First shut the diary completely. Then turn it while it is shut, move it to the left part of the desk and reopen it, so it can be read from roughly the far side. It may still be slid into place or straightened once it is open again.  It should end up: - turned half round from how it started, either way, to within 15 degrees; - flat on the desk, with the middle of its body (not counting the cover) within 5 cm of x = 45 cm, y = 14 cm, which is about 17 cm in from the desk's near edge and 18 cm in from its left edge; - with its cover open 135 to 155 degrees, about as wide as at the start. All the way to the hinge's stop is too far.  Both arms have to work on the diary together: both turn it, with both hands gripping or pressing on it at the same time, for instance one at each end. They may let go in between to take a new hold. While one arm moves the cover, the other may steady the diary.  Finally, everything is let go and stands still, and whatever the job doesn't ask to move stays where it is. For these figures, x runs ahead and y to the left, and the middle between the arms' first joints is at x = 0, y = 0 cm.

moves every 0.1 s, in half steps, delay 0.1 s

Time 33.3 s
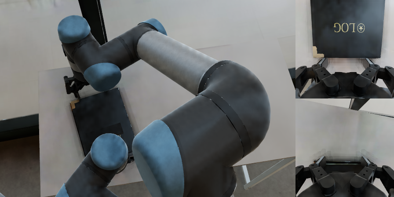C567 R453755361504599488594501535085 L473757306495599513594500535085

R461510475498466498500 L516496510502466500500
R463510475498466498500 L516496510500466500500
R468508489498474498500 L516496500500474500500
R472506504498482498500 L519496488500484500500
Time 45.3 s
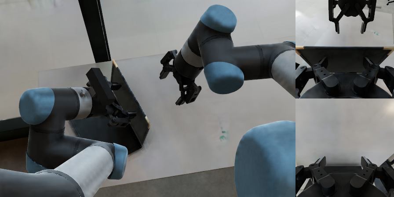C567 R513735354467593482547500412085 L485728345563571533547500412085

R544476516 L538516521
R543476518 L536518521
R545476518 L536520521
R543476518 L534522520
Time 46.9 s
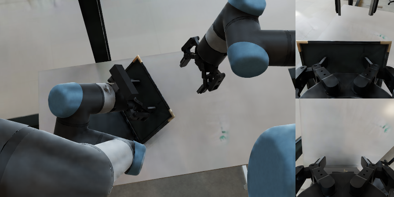C567 R526727358467593482547500412085 L496736351563571533547500412085

R519492508 L509510506
R517492508 L507510506
R517494508 L507508506
R515494506 L505508505
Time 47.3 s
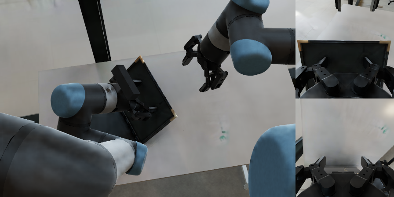C567 R527726359467593482547500412085 L497738351563571533547500412085

R515494506 L505506505
R513494505 L505506503
R513494505 L505506503
R513496505 L505506503
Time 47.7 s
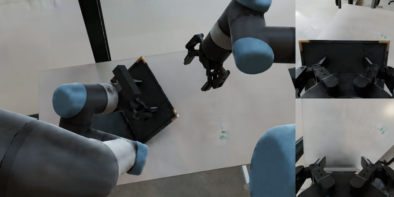C567 R528725359467593482547500412085 L498739352563571533547500412085

R513496505 L505506503
R513496507 L505504505
R513496507 L505504505
R513496507 L503504505
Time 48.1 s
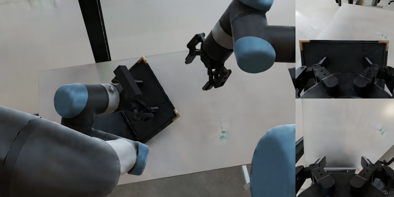C567 R529725360467593482547500412085 L498739352562571533547500412085

R513496505 L503506503
R513494505 L503506503
R511496505 L503504503
R509496504 L503502503
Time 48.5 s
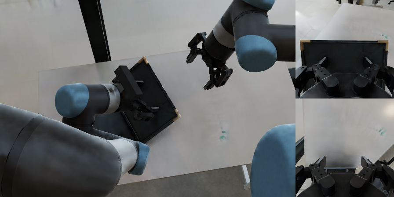C567 R530724360467593482547500412085 L499740352563571533547500412085

R507498504
R505500503
R505500503
R505500503
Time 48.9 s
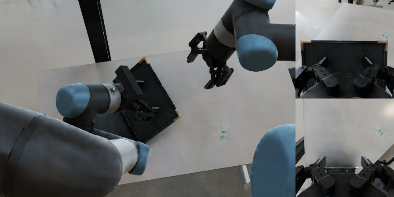C567 R530724360467593482547500412085 L499740352562571534547500412085

R505500503
R505500503
hold
hold
hold
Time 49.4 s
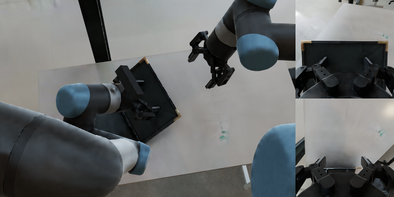C567 R531724361467593482547500412085 L499740353562570534547500412085

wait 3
L487484493497500503500
L476468486497500505500
L452436475493500511500
L432408464493500515500
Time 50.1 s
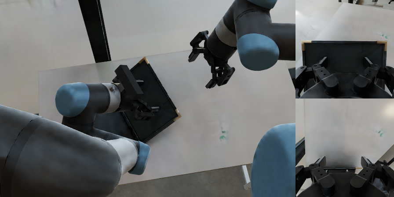C567 R531724361467593482547500412085 L498738352561572533547500412085

L414384456490500518500
L401368447489500522500
L394360443489500522500
L417390452492500519500
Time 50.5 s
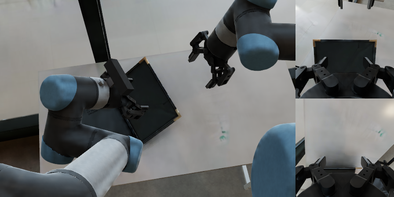C567 R531724361467593482547500412085 L488724347556578529547500412085

L415388450492500519500
L418390453492500519500
L416384454492500519500
L423394458492500517500
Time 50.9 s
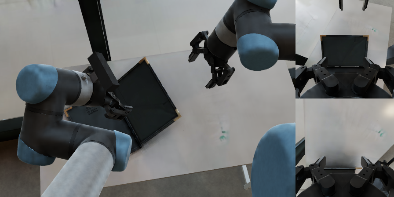C567 R531724361467593482547500412085 L478712341549583526547500412085

L434408464493500513500
L452434475496500509500
L471456485497500505500
L481474492
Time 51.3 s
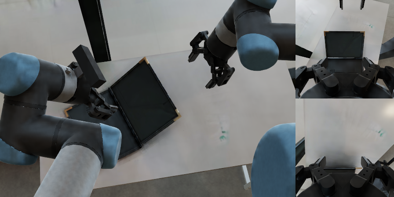C567 R531724361467593482547500412085 L471702337545586523547499412085

L491484496
L494490499
L496494499
L498496500
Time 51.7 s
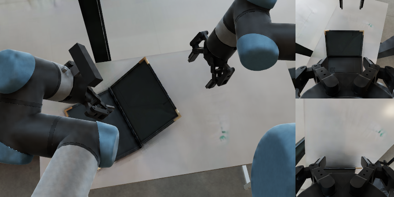C567 R531724361467593482547500412085 L470700337544587523547499412085

L498496500
hold
hold
hold
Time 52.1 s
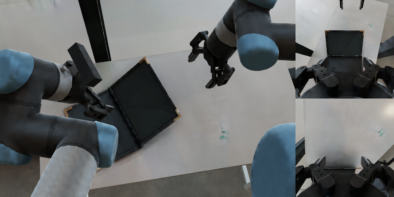C567 R531724361467593482547500412085 L470700337544587523547500412085

hold
hold
hold
hold
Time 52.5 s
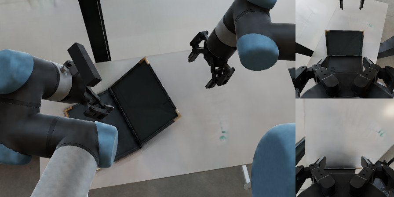C567 R531724361467593482547500412085 L470700337544587523547500412085

hold
hold
hold
hold
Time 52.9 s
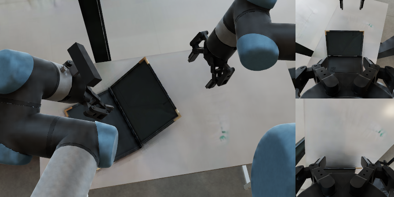C567 R531724361467593482547500412085 L470700337544587523547500412085

hold
hold
hold
hold
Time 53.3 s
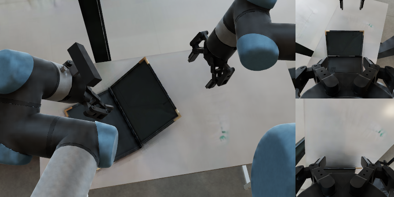C567 R531724361467593482547500412085 L470700337544587523547500412085

done
